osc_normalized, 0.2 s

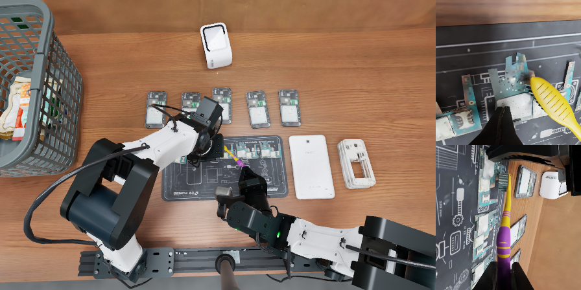R 225 -51 70, 89 13 -44, 43 12 90, 11. L 290 38 18, 3 -28 -96, -1 -96 28, 0. Camera 63 32 783, 32 -1 -95, -3 -100 0

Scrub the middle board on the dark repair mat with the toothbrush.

[-0.011, 0.000, -0.013, -0.012, 0.010, 0.013, 1.00, 0.000, 0.000, 0.000, 0.000, 0.000, 0.000, 1.00]
